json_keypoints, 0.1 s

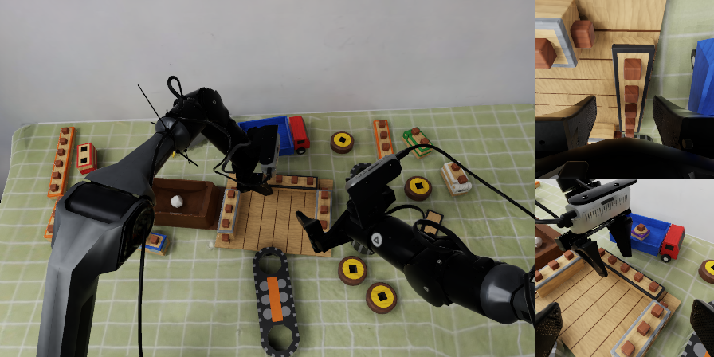R 330 -68 142, 70 51 -50, 59 -81 1, 100. L 445 35 38, -9 -48 -87, 99 -11 -4, 58. Camera 13 -3 711, 54 5 -84, 1 -100 -5
{"right": {"points": [246.3, -129.6, 202.0, 295.0, -20.1, 141.9, 365.9, -116.6, 142.6]}, "left": {"points": [455.7, 93.5, 142.2, 483.5, 31.0, 36.1, 406.2, 39.7, 39.3]}}

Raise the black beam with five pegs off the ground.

{"right": {"points": [246.4, -129.7, 202.2, 295.0, -20.1, 142.1, 365.9, -116.7, 142.9]}, "left": {"points": [458.2, 84.6, 133.6, 490.3, 21.1, 29.5, 413.4, 28.5, 30.0]}}
